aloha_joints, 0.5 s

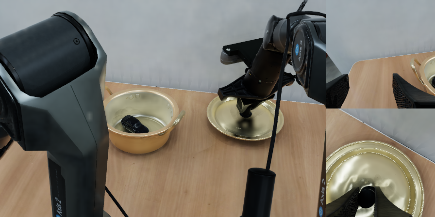R joints 6 117 -82 12 41 -29, 454 -50 53, 32 19 -93, 51 -86 0, 22. L joints 59 81 -24 70 -52 -25, 289 335 159, 94 15 -31, 9 -98 -20, 60. Camera -269 -5 590, 77 15 -62, 19 -98 0
[1.038, 1.419, -0.425, 1.227, -0.914, -0.444, 0.60, 0.109, 2.035, -1.431, 0.207, 0.718, -0.498, 0.22]

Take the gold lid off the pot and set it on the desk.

[1.038, 1.419, -0.425, 1.227, -0.914, -0.444, 0.61, 0.104, 2.048, -1.410, 0.225, 0.677, -0.516, 0.00]
